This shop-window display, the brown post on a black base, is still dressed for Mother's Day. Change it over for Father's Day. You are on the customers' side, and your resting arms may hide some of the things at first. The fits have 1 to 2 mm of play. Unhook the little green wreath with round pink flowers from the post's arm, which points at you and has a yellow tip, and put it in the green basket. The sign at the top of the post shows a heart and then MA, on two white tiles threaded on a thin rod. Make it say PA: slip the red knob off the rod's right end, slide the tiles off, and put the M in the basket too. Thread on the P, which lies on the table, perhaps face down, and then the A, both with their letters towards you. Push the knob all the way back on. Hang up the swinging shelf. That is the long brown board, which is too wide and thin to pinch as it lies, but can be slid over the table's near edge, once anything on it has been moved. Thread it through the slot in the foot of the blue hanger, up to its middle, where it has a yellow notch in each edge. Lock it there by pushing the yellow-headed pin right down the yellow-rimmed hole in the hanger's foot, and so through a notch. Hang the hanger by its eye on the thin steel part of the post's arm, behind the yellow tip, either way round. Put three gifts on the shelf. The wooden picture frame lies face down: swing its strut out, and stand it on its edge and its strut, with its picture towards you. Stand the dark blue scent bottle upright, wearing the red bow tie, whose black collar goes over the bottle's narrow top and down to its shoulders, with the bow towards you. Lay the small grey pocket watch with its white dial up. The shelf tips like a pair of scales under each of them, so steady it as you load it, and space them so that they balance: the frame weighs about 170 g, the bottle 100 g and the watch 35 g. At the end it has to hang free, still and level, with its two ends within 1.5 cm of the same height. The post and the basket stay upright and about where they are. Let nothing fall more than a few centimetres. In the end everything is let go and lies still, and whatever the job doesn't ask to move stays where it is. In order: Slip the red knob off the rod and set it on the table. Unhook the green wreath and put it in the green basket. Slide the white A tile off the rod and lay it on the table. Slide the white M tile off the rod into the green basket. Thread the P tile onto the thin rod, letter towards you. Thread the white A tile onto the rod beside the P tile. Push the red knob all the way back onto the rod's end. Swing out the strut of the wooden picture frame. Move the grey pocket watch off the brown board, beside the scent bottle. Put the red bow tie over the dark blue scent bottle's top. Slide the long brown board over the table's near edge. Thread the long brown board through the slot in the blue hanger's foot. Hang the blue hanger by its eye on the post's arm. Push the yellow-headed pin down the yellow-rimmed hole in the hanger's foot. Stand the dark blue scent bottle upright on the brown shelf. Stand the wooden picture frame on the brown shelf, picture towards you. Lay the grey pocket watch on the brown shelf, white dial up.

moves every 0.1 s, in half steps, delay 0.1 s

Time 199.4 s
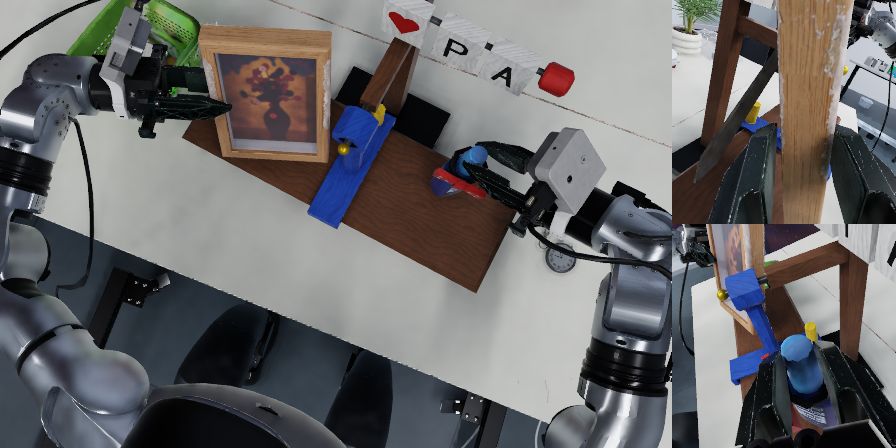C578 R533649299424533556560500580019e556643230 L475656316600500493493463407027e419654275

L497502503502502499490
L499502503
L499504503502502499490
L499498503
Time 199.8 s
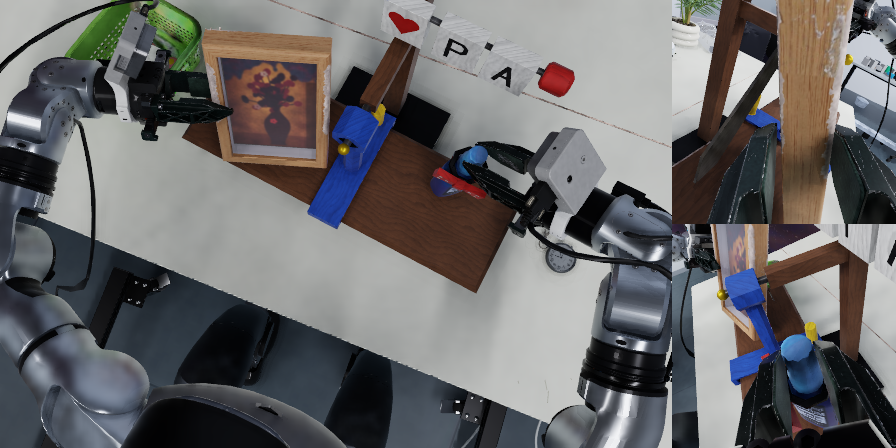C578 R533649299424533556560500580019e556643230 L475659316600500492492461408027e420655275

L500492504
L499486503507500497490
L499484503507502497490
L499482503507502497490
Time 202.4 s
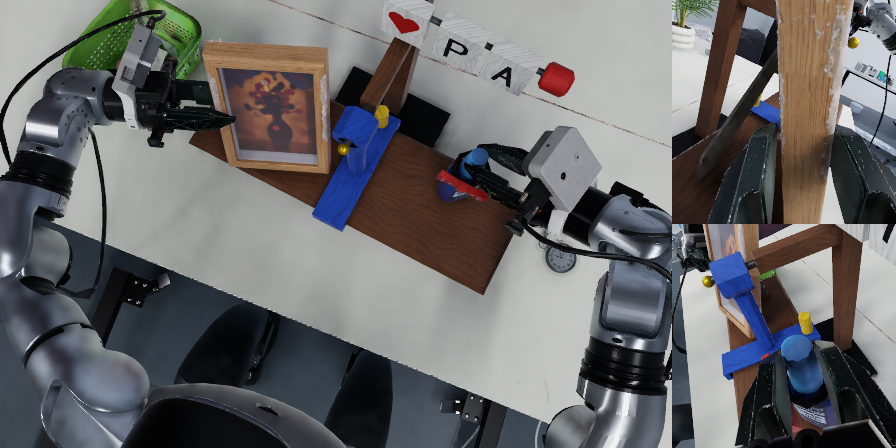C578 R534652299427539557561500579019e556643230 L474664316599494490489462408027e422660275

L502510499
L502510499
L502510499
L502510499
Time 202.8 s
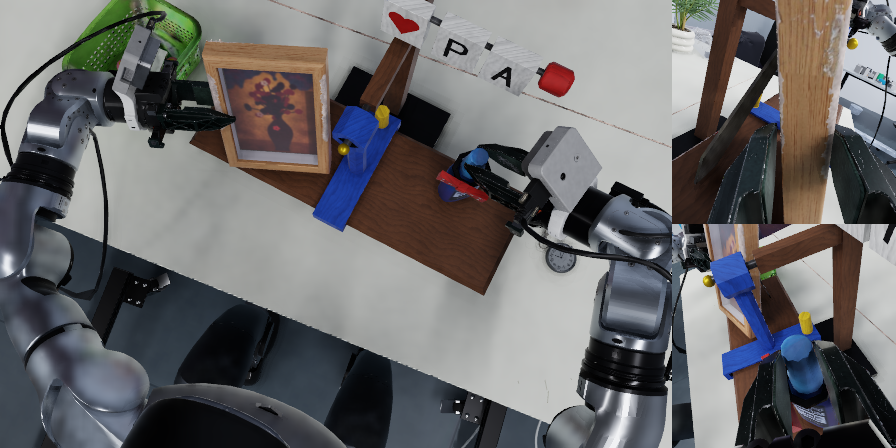C578 R534652299427539557561499579019e556643230 L474664316599493490488462408027e422660275

L502508499
L500508500
L500508500
L500506500
L500504500
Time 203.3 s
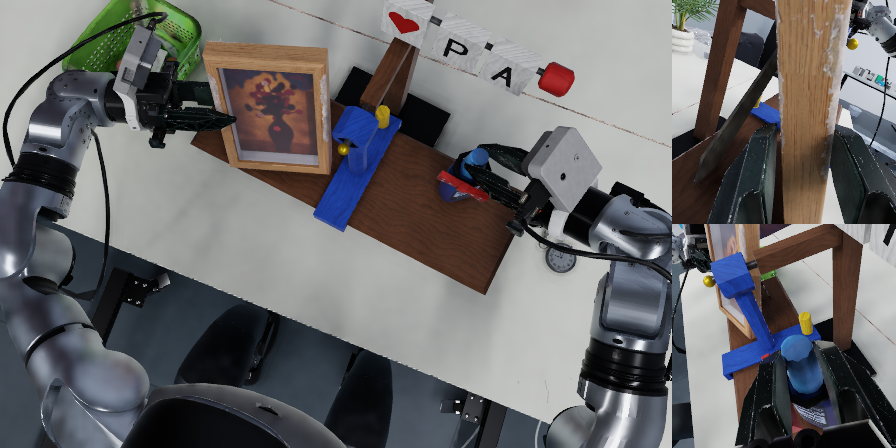C578 R534651299427539557561499579019e556643230 L474664316599493490488462408027e422660275

L500504500
L500504500
L500504500
L500504500
L500504500
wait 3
R500500500500500500527 L499502498498500501524
R500500500500500500527 L499502498498500501524
R500500500500500500521 L499498498499500498520
R498494501 L502484499504500494500
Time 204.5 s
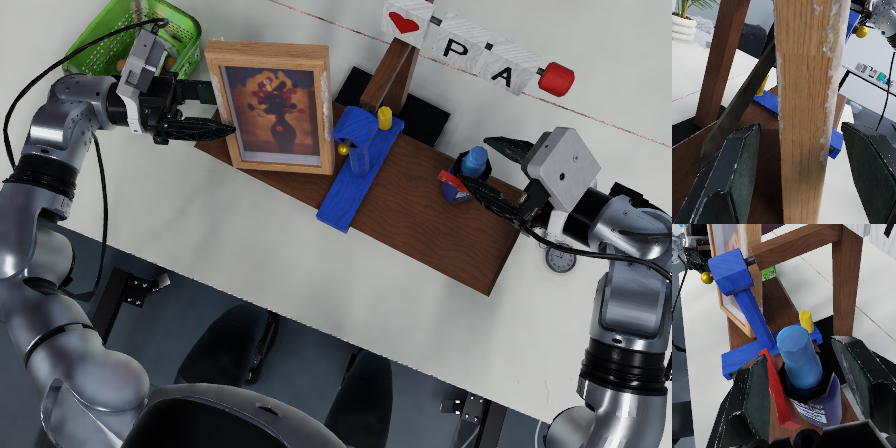C578 R534652299428540556561500579045e556643230 L474667316599496491490459409049e422661275

R498494501 L501484502504500494500
R498494501 L501488502
R500494500 L499494503
R516476487 L468498506501492502500
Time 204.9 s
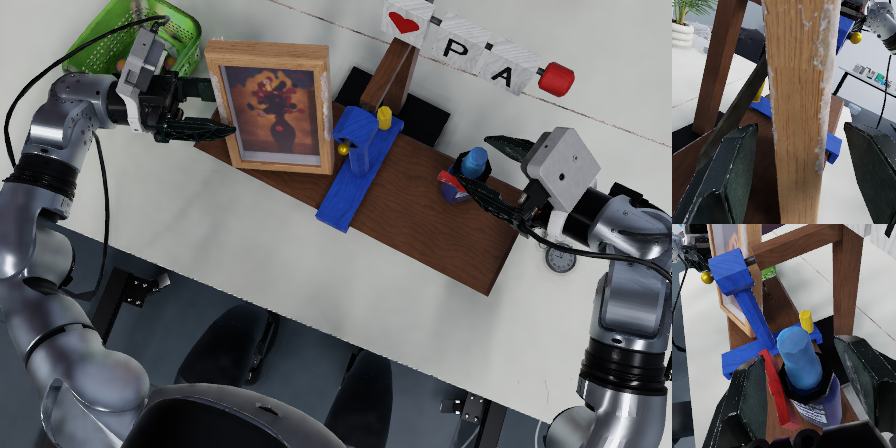C578 R534652299428540556561500579045e557642229 L475665316599494490488461409049e421660275

R533458474 L439502509500486504500
R554476462499508498515 L420504510500482506500
R565506457497518499515 L420504510500482506500
R545516467497514499509 L445502507500488504500
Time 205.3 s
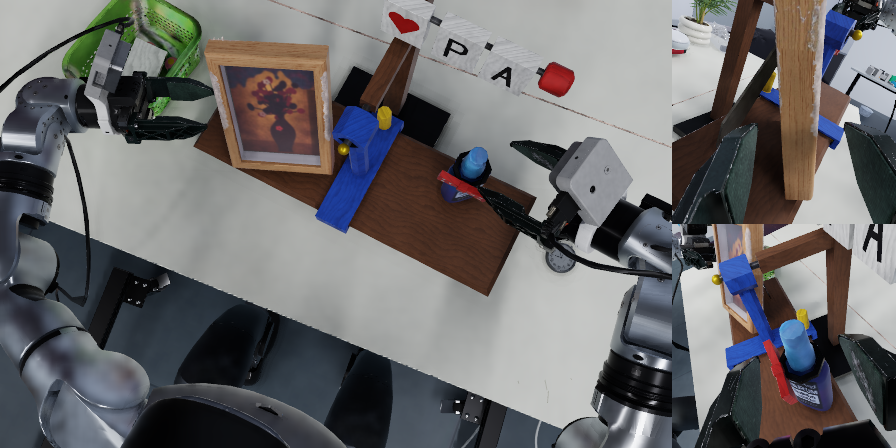C578 R543649293431542559565499576058e557641225 L463666317600497499498460408049e418659273

R531526475500514500500 L472500505501494502500
R532542479500518500500 L492502501
R542552475499522498500 L496502501
R538548481501522497500 L498504501
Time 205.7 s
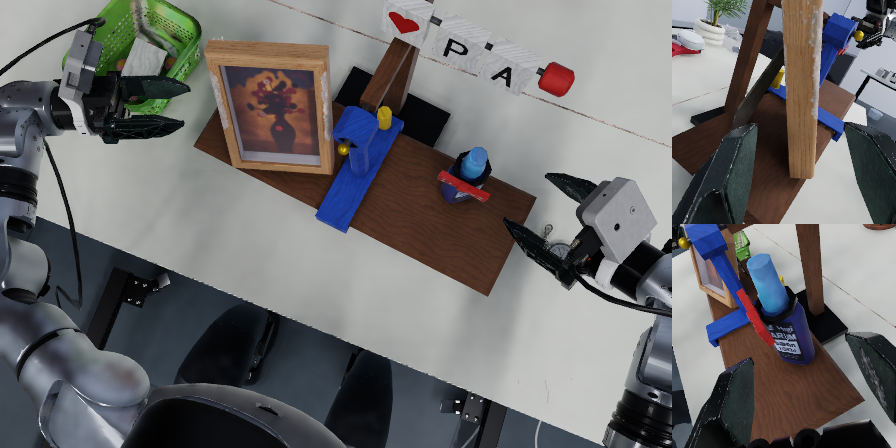C578 R549658288439545565573500568060e559642217 L460665318600497501500461408049e417658272

R542550481500524496500 L498504501
R542552481500526496500 L498504501
R542552481500526496500 L498504501
R542556481500526496500
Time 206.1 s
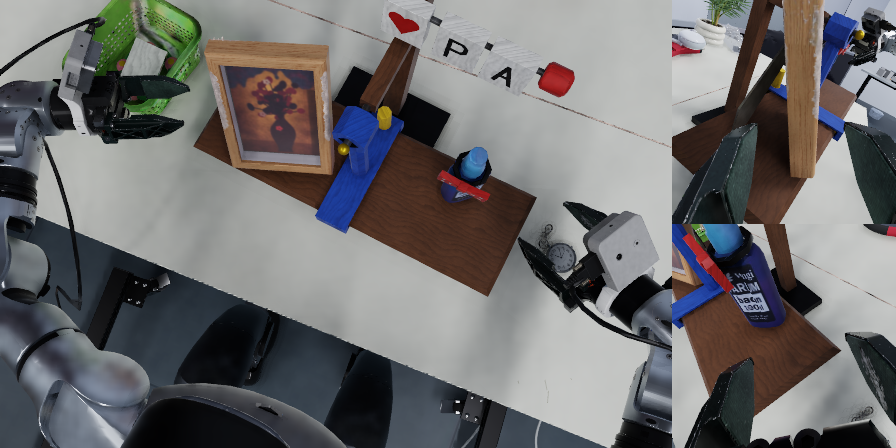C578 R557668285451548573582499557060e559643211 L460666318600498502501461408049e417658272

R543556483499526496500
R545560482499528498500
R547562482497530499500
R547562482497528497500
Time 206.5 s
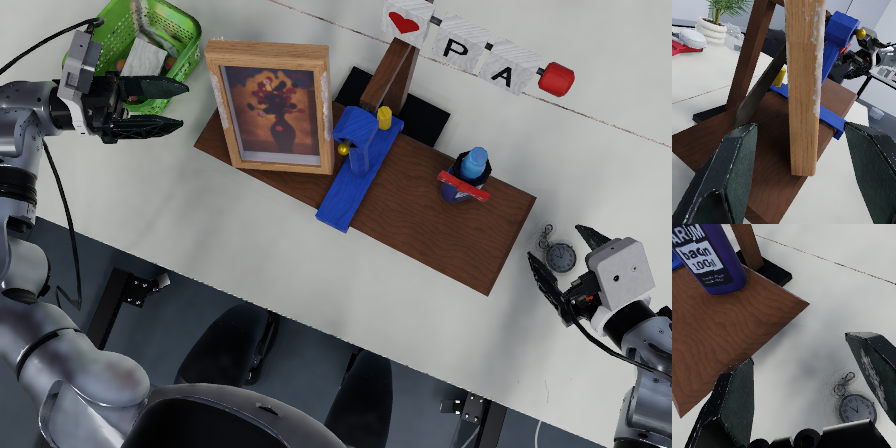C578 R563679282463550578590498544060e558645208 L460666318600498502501461408049e417658272

R545564484495530498500
R545570482495530498500
R542570481493528498500
R533548485495520498500
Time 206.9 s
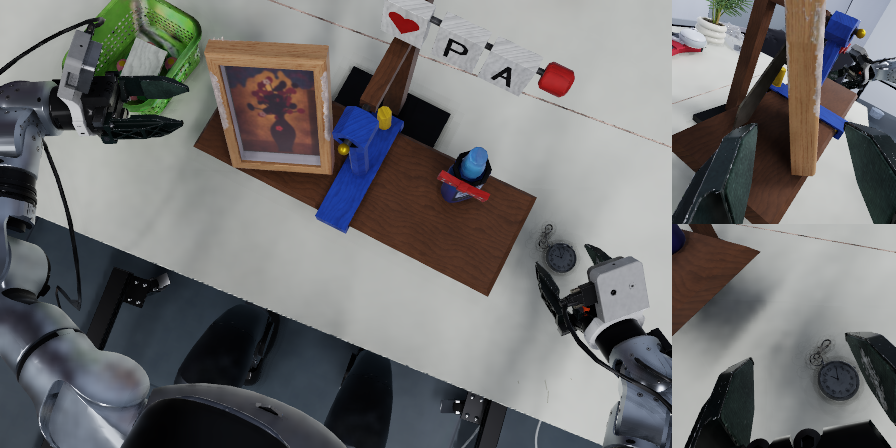C578 R568689280474552582595499531060e558648207 L460666318600498502501461408049e417658272

R528540485495516498500
R526538483493514498500
R524542484494514500500
R522536485493512498500
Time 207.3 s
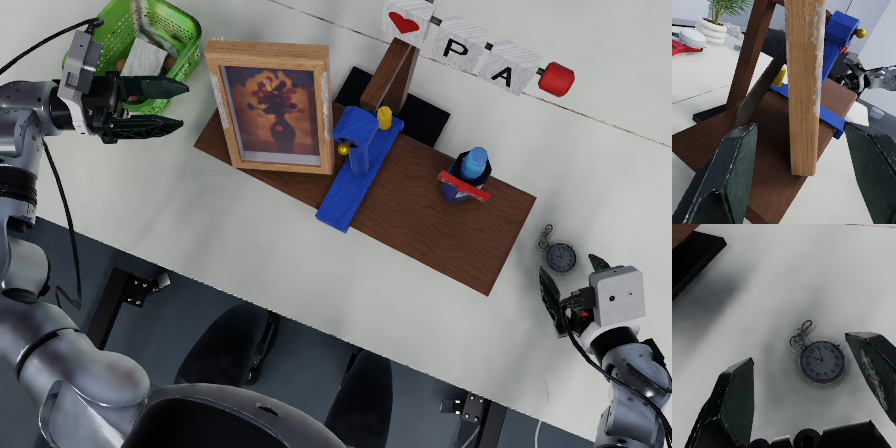C578 R572696279481553583598500522060e558651208 L460666318600498502501461408049e417658272

R520532486493512498500 Le498490501
R518526486495510498500 Le498490501
R516526485496508500500
R516526485496508500500
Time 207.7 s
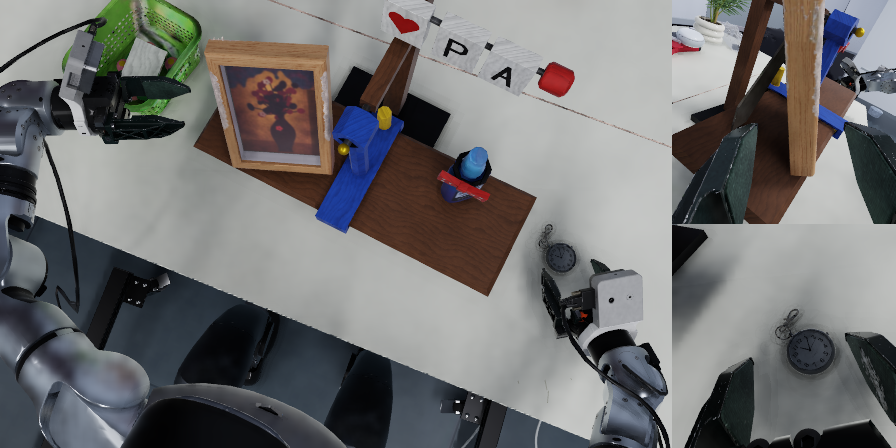C578 R574700278485554583599501517060e558654208 L460666317600498501500461408049e417657272

R516524485493508498500
R514522486493508498500
R512518487495506498500
R508514488
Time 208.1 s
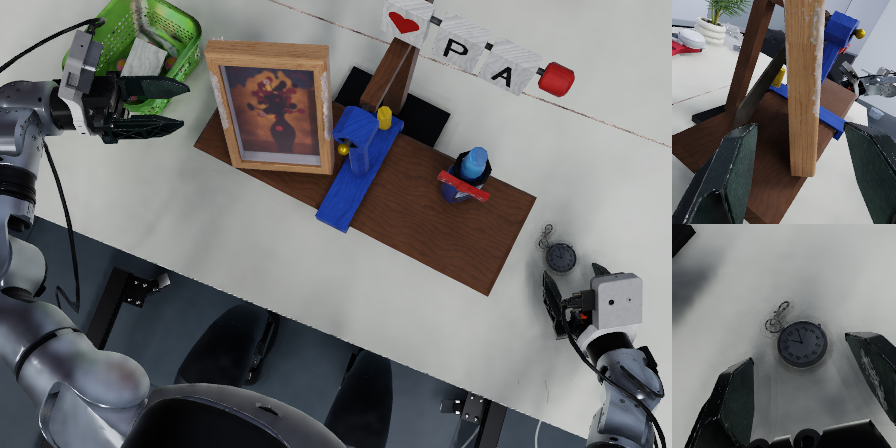C578 R575702278488554583599501514060e557655208 L460666318600498502501461408049e417657272

R508510488
R506508489
R506508489
R506508489
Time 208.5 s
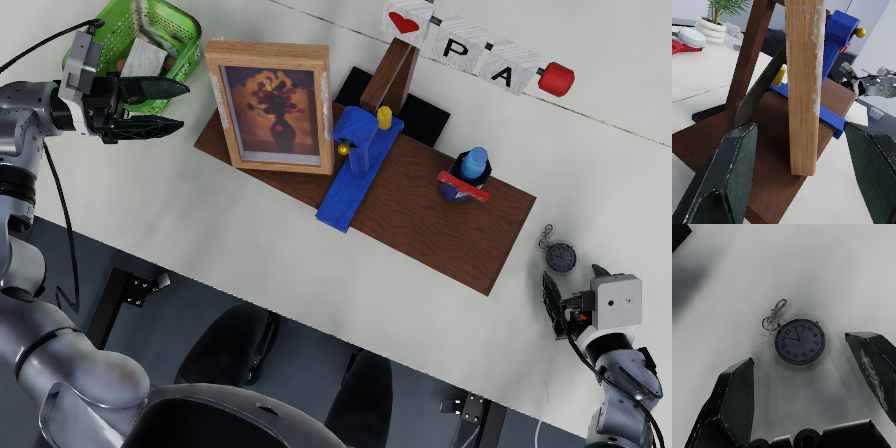C578 R575703277488555583599501513060e557655208 L460666318600498502501460408049e417657272

R505506491
R504502494
R503502497
hold
